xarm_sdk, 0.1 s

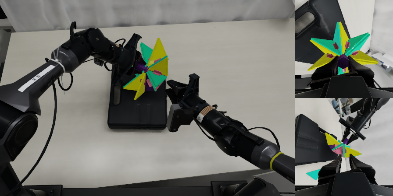R 298 -99 218, 78 53 -32, 43 -8 90, 23. L 398 -7 183, 22 -58 -79, 74 -43 52, 26. Camera -4 2 762, 44 -5 -90, -3 -100 4
right.set_servo_cartesian([297.7, -99.1, 218.0, 109.7, -16.7, 118.5])
right.set_gripper_position(195)
left.set_servo_cartesian([398.1, -7.5, 182.7, 146.5, 19.6, 47.3])
left.set_gripper_position(221)

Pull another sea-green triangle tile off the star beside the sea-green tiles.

right.set_servo_cartesian([302.8, -95.5, 215.0, 110.2, -16.5, 118.4])
right.set_gripper_position(190)
left.set_servo_cartesian([398.3, -7.5, 182.9, 146.5, 19.6, 47.4])
left.set_gripper_position(0)
